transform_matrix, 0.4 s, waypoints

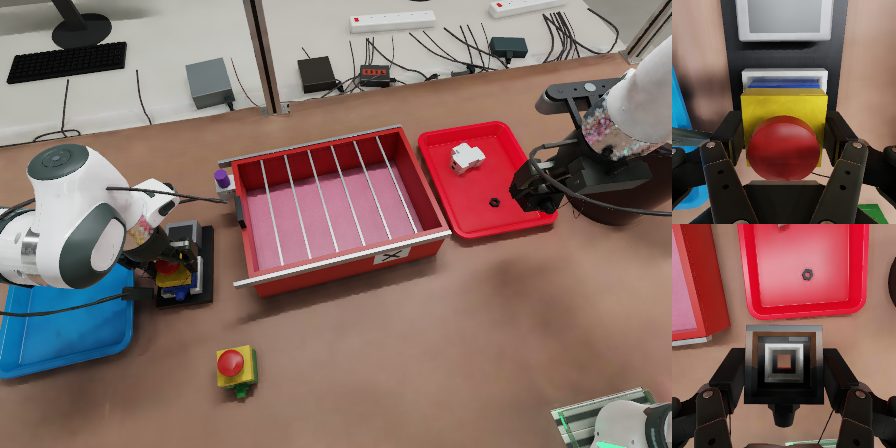R 425 -436 247, 21 -3 -98, -9 -100 1, 63. L 497 266 76, 1 0 -100, -8 -100 0, 63. Camera 143 -7 790, 47 -10 -88, -22 -98 -1
right matrix: 0.974 -0.091 0.206 0.425 -0.087 -0.996 -0.030 -0.436 0.208 0.011 -0.978 0.247; gripper: 0.063
left matrix: 0.997 -0.077 0.005 0.497 -0.077 -0.997 -0.004 0.266 0.006 0.003 -1.000 0.076; gripper: 0.063

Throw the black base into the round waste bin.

right matrix: 0.964 -0.112 0.243 0.446 -0.110 -0.994 -0.023 -0.490 0.244 -0.005 -0.970 0.288; gripper: 0.023
left matrix: 0.998 -0.067 -0.001 0.496 -0.067 -0.998 0.006 0.266 -0.001 -0.005 -1.000 0.072; gripper: 0.022
